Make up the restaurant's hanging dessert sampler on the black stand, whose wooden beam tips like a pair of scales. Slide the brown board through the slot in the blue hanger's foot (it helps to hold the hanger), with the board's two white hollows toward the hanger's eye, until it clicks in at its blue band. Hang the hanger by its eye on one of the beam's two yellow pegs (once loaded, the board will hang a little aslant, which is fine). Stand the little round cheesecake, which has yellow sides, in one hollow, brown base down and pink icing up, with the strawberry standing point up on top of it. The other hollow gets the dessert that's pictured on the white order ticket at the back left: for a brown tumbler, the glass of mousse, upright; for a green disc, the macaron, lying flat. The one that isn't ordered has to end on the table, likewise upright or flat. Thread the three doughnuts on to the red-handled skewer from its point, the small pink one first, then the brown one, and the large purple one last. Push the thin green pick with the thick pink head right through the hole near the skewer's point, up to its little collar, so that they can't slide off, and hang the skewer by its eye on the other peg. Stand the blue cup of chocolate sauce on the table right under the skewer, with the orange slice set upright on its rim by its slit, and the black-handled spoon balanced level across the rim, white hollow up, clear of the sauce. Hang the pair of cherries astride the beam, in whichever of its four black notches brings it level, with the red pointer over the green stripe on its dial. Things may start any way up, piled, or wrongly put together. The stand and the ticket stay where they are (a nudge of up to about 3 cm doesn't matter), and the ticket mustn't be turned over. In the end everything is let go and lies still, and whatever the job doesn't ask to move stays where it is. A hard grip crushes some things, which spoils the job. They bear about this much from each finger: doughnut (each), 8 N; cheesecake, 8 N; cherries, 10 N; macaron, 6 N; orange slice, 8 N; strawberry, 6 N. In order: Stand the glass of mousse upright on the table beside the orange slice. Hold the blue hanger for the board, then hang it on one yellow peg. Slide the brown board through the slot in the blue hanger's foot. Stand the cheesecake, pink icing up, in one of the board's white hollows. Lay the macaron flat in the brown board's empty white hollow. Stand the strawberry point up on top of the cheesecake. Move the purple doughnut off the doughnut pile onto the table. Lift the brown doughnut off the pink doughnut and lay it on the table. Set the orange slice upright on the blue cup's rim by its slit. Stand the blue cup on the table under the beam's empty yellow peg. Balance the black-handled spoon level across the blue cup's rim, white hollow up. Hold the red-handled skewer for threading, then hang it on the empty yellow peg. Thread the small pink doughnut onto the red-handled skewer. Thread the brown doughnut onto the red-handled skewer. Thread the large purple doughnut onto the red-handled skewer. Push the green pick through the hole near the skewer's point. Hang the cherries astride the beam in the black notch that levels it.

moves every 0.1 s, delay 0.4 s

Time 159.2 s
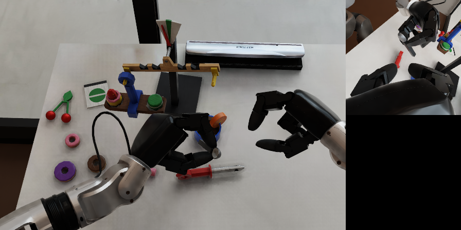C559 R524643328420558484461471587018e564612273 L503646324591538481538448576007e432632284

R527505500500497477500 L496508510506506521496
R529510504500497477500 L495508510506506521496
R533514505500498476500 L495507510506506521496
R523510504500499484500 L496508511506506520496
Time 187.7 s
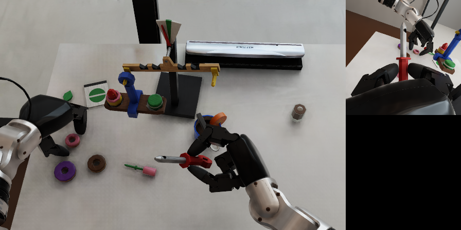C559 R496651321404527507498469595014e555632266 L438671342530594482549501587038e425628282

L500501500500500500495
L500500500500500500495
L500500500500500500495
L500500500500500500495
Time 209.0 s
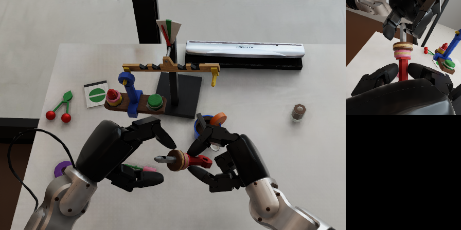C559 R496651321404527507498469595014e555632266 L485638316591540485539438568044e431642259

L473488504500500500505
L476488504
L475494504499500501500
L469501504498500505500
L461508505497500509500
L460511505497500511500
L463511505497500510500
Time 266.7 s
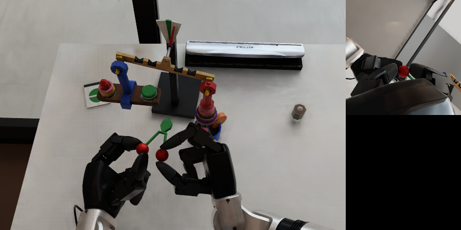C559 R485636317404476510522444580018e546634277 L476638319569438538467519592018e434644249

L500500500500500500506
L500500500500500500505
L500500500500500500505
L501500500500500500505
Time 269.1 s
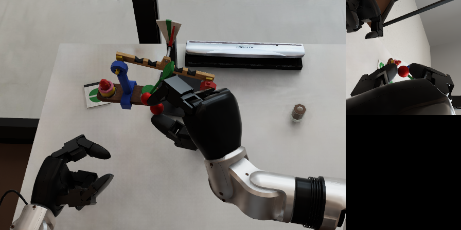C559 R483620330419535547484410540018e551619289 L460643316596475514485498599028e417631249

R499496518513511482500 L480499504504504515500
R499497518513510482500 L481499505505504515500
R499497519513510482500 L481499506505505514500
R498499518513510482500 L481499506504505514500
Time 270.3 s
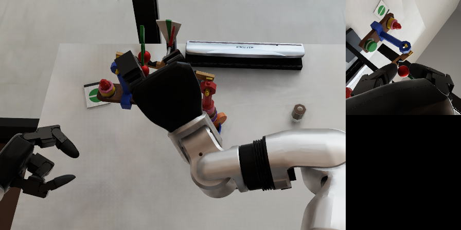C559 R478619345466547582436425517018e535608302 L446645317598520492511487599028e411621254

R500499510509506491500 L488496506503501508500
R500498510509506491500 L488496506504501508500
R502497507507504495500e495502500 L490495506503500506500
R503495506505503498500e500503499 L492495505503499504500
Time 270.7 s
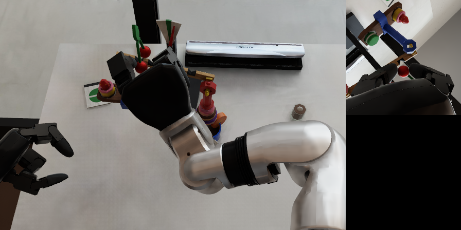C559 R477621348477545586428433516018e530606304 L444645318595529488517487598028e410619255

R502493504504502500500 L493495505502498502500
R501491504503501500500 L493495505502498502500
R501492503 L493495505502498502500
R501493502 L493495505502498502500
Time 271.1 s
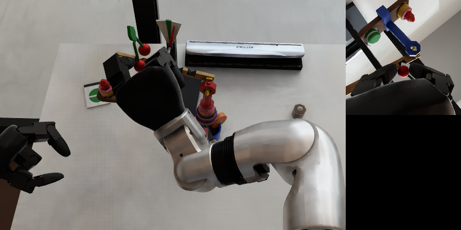C559 R477623349485541590422439515018e527607304 L442645318592535486520487597028e410618256

R501494502 L495497504
R501496502 L497498503
R501497502 L498499502
R501498501
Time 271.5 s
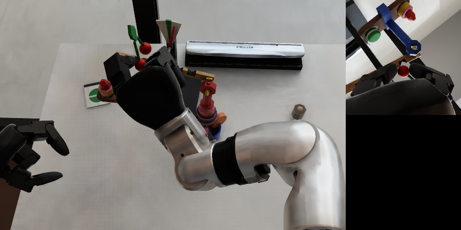C559 R477622350485540590422439515018e527607304 L442645318592536486520486597028e409618256

hold
hold
hold
hold
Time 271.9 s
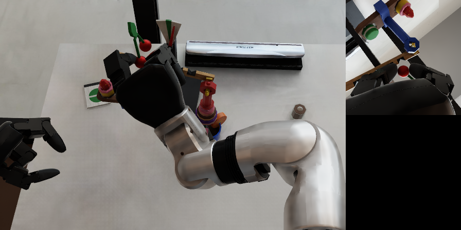C559 R477621350485539591422438514018e527607304 L441644319592537488519485597028e409618256

R502506499
R503512499501500499500
R506521498
R507524498
R505520497
R502516497
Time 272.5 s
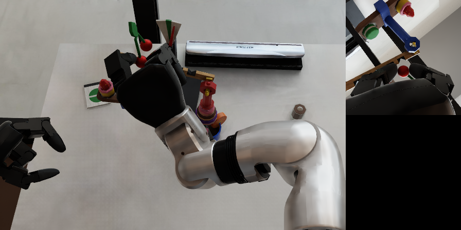C559 R477622350486539591423438514018e527608304 L441644319592537488519485597028e409618256

R501515497
R502515498
R501512498
R500510498
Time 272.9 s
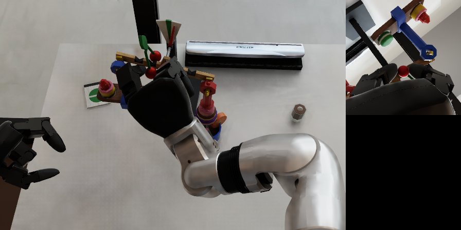C559 R480629350487538592422439514018e529613302 L441644319592537488519485597028e409618256

R499508498
R500508498
R500508498
R500509497
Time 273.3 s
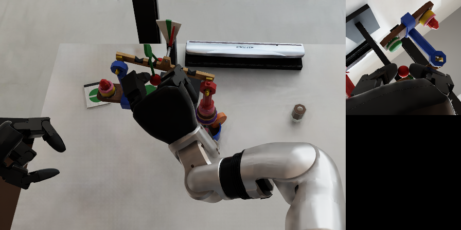C559 R482633350487538592422439514018e529616301 L441644319592537488519485597028e409618256

R500508497
R499506497
R498504498
R497504498
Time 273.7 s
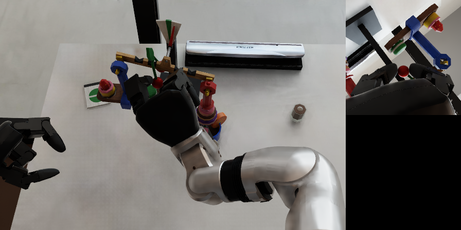C559 R483635350487538592422439514018e529617300 L441644319592537488519485597028e409618256

R497504498
R498504497
R498503497
R498503498
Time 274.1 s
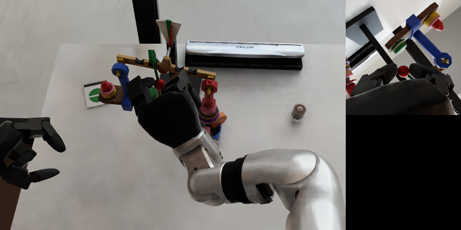C559 R483636350487537592422439514018e530618300 L441644319592537488519485597028e409618256

R499502499
hold
hold
hold
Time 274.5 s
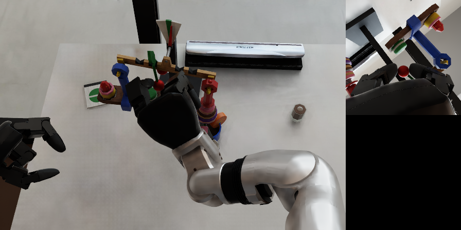C559 R483637349486538592422439513018e529619299 L441644319592537488519485597028e409618256

hold
hold
hold
hold
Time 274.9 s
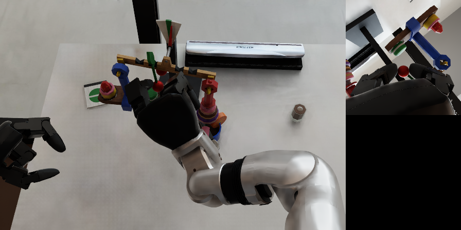C559 R483637349486538592422439513018e529619299 L441644319592537488519485597028e409618256

hold
hold
R500500500500500499519
R500500500500500499519
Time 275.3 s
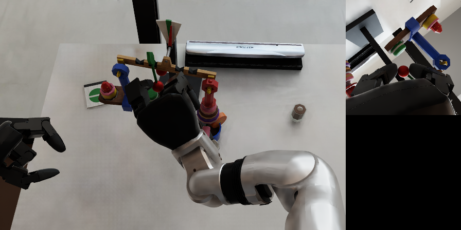C559 R482637349486538591422439513018e529619299 L441644319592537488519485597028e409618256

R500500500500500500511
R500499500500500500509
R500498500500500500507
R500499500500500500506
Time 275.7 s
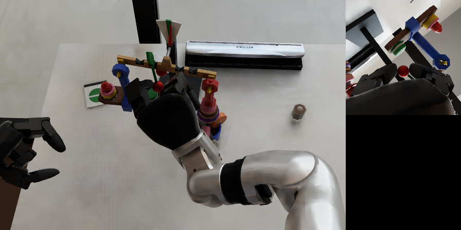C559 R482637349486538591422439513022e529619299 L441644319592537488519485597028e409618256

R500499500500500500505
hold
hold
hold
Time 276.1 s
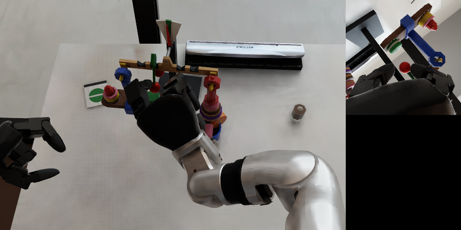C559 R482637349486538591422439513026e529619299 L441644319592537488519485597028e409618256

R501496491
R503492482
R506490474499497500500
R508490471496494500500
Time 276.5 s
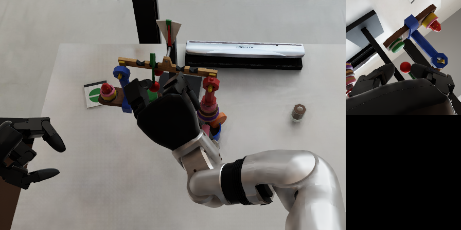C559 R482637349486539591422439513027e530618300 L441644319592537488519485597028e409618256

R513493470494492500500
R516495470493491499500
R523499472493490499500
R526500473493490499500e542491480
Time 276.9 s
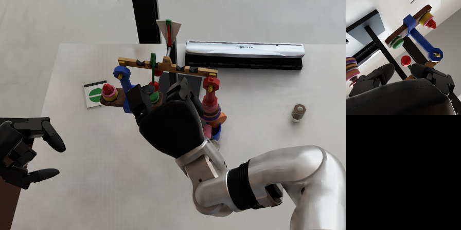C559 R485633342485540591421440513027e534615300 L441644319592537488519485597028e409618256

R529502475494489500500e544492473
R527502476494488500500
R516500483496491501500
R518504485495492501500
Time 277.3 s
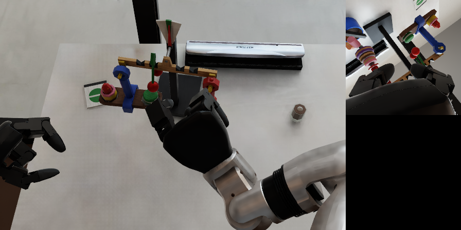C559 R495632334479547586419443511027e546609296 L441644319592537488519485597028e409618256

R526508487494492501500
R527508489494494501500
R526509490494493501500
R529510492494493501500
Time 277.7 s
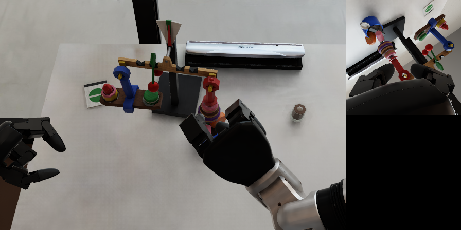C559 R504632329472550582418444507027e557605288 L441644319592537488519485597028e409618256

R533511494494494500500
R519510495494496501500
R516510496495497501500
R517509498496498501500
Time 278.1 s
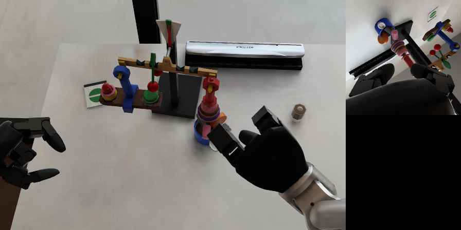C559 R514634326467554577417444503027e563600281 L441644319592537488519485597028e409618256

R520509499496499500500
R517508498496499500500e504502491
R514507498496499500500e503503492
R511504500
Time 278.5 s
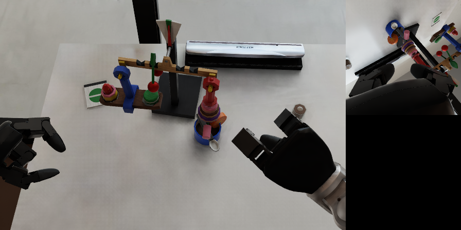C559 R521636324462556573417444500027e565597276 L441644319592537488519485597028e409618256

R509501501
R510504499498500500500
R511504499
R510504499498500500500
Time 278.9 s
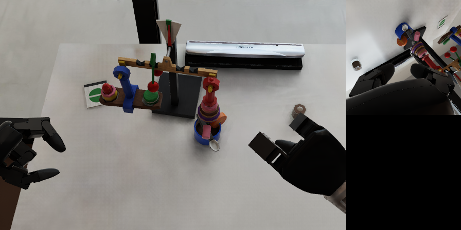C559 R527638324461559570417444500027e566597274 L441644319592538488519485597028e409618256

R507503499
R505503499
R504503499
R503503499
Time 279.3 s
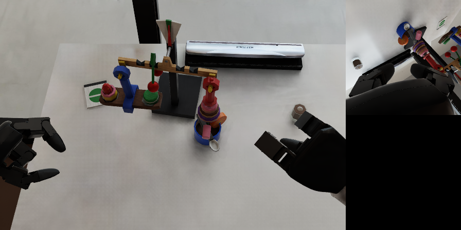C559 R529639324459560569417445499027e566597274 L441644319592538488519485597028e409618256

R503502499
R503502498
R502502498
R502502499
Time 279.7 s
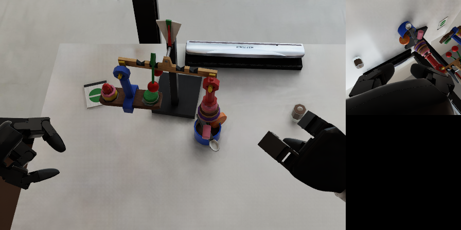C559 R530639324459560569417445499027e566597274 L441644319592538488519485597028e409618256

hold
hold
hold
hold
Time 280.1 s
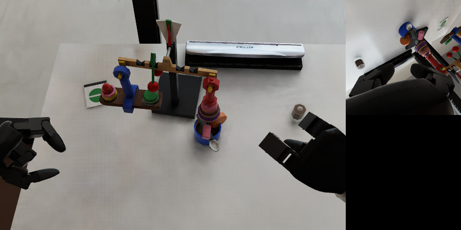C559 R530639324460560569417445500027e566597274 L441644319592538488519485597028e409618256

hold
hold
hold
hold
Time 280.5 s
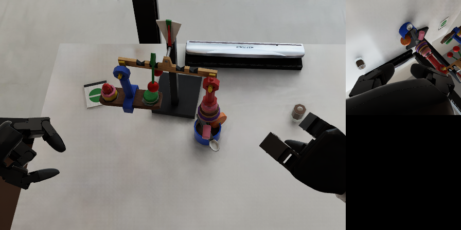C559 R530639324460560569417444500027e566597274 L441644319592538488519485597028e409618256

hold
hold
hold
hold
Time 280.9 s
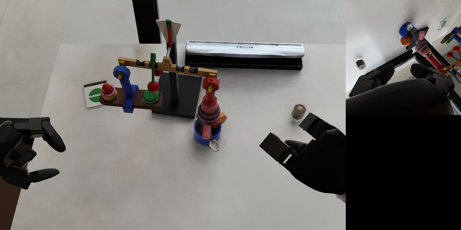C559 R531639324460560569417444500027e566597274 L441644319592538488519485597028e409618256

hold
hold
hold
hold
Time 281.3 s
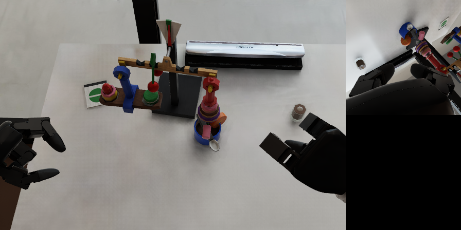C559 R531639324460560569417444500027e566597274 L441644319592538488519485597028e409618256

done
